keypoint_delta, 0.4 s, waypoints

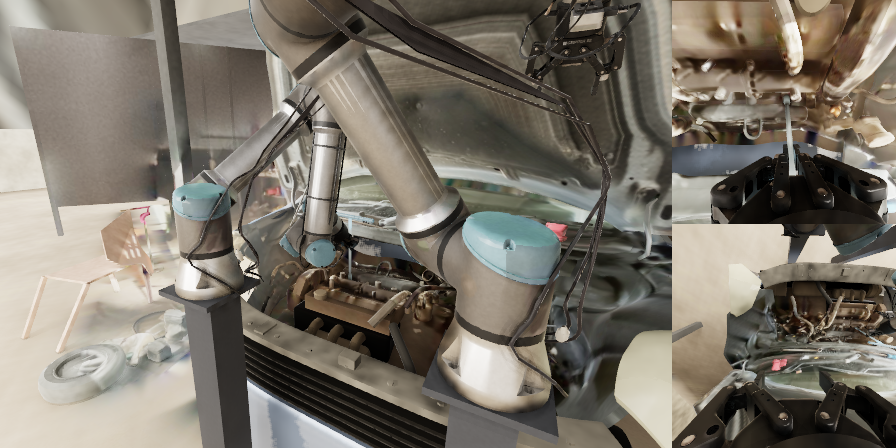R 465 -81 706, 24 88 41, -88 1 48, 88. L 53 400 1152, 37 65 67, -87 0 49, 11. Camera 346, 0 26 97, 100 0 0

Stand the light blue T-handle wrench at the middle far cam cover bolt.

L500502499509499496490500507
